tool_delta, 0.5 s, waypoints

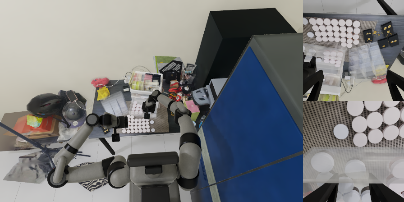R -38 1146 632, 1 100 0, -99 1 14, 41. L -225 938 432, -3 95 31, -100 0 -9, 89. Camera 1255, -1 84 54, 100 2 0

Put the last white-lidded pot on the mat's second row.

R500501516499500500501
